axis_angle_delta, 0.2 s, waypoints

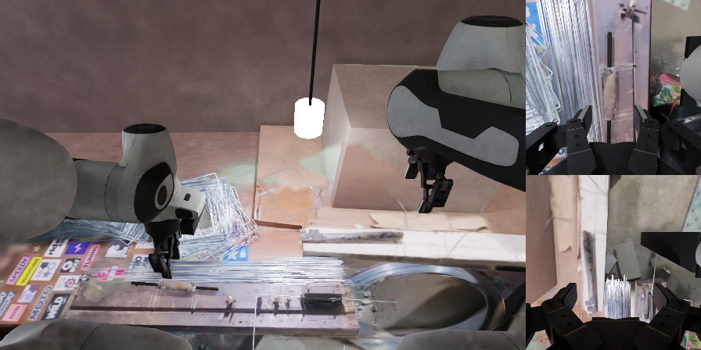R 335 -257 313, 3 -2 -100, -100 1 -3, 85. L 268 260 151, -20 4 -98, -98 4 20, 48. Camera -122 22 792, 73 4 -69, 3 -100 -3

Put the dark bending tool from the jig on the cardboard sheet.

left position: 0.2 0.5 -1.4; rotation: -0.68 -0.62 -0.39 2.3; gripper: 4.8
